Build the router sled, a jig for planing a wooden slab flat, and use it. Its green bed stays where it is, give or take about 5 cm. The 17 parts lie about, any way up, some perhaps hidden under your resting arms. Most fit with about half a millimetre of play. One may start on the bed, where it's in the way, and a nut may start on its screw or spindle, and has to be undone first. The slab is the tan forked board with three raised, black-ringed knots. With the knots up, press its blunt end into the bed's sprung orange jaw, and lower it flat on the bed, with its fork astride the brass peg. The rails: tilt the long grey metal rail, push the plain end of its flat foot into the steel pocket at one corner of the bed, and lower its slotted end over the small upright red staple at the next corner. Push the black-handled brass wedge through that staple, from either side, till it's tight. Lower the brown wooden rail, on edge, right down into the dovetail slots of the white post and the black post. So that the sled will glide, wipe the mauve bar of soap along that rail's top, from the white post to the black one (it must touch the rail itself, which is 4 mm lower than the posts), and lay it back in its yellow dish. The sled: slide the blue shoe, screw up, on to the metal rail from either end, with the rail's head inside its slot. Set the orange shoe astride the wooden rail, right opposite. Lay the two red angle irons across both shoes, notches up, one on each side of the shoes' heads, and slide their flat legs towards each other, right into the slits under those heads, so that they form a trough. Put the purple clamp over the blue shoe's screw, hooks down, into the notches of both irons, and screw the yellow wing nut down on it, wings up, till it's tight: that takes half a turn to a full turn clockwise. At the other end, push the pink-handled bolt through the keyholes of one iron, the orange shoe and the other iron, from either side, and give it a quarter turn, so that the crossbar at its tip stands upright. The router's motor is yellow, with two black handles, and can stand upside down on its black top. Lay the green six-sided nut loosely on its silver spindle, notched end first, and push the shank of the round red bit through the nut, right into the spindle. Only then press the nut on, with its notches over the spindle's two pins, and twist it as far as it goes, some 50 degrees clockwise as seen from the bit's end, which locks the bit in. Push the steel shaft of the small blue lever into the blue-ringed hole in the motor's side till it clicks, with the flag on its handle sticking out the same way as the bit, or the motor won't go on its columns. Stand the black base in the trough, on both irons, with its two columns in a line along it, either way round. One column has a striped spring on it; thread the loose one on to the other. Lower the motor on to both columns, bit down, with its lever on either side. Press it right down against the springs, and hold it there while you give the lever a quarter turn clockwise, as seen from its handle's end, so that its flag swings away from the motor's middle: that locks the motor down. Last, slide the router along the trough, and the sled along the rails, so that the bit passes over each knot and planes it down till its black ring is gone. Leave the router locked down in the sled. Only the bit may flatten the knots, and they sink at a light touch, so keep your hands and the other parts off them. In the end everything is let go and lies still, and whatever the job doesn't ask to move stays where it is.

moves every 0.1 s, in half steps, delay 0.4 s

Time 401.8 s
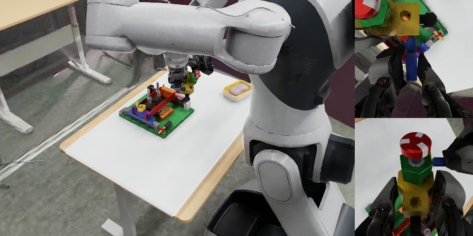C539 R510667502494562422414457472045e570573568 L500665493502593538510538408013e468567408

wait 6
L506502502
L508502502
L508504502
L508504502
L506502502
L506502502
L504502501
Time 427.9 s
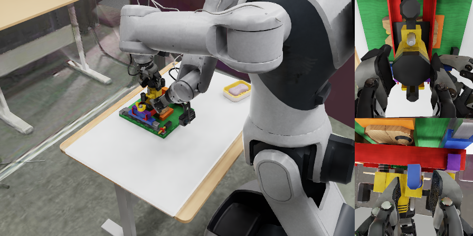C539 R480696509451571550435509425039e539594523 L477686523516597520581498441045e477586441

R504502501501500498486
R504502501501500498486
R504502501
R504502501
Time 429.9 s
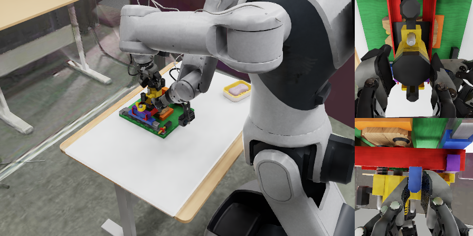C539 R479696509447571546435502424014e540594526 L477686523516597520581498441045e477586441

R500498500467502522490
R500498500467502522490
R500498500467502522490
R500498500467502522490
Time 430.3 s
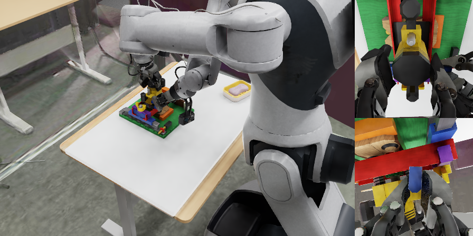C539 R479696509436571529438475426014e544594537 L477686523517597520581498441045e477586441

R500498500467500522490
R500498500469500523490
R500498500469502523490
R500498500469502523490
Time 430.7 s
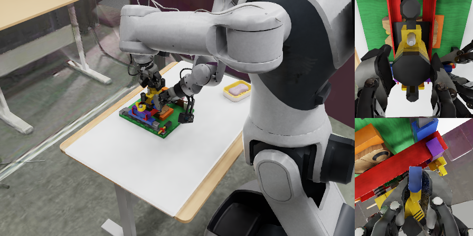C539 R478696508425565514443448436014e550597546 L477686523517597520581498441045e477586441

R500498500467500522490
R500498500467500522490e541540519
R499498502470502521490e540542515
R500498500468502520490
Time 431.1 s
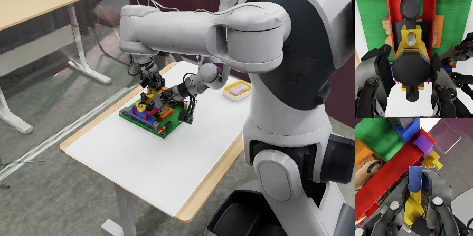C539 R478695508415553500454427450014e556601551 L477686523517597520581498441045e477586441

R500498500467502522490
R499498502469502523490
R500498500469502523490
R500498500467502522490
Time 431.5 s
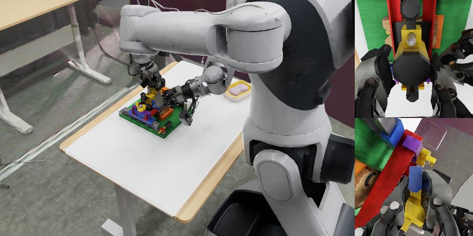C539 R478695507408539489466411468014e563609554 L477686523517597520581498441045e477586441

R499498502467502522490e544560481
R499498502469502523490e550564476
R499500502469502523490
R499498502467502522490
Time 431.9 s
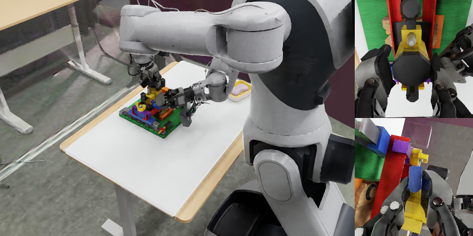C539 R478694507404520483481402490014e569617553 L477686523517597520581498441045e477586441

R500500500482502512490e543548470
R501502502493504504490
hold
hold
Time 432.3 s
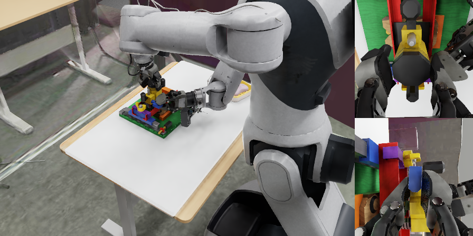C539 R478693507402500480497401513014e576628548 L477686523517597520581498441045e477587441

hold
hold
hold
hold
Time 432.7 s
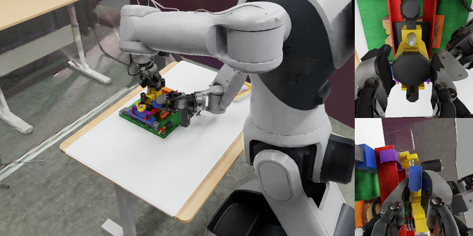C539 R478693507402495481501402518014e581633544 L477686523517597520581498441045e477587441

R497500503
R495500505
R495500505501500498522
R497500505501500498522e511506499
R497498503502500501517e511506499
R499496504
R499498504
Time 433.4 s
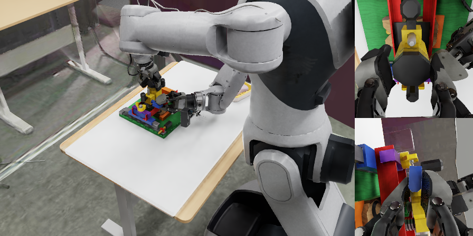C539 R477693507402495481501402519015e581633544 L477686523517597520581498441045e477587441

R497496503
R497496503
R521498508
R539498510
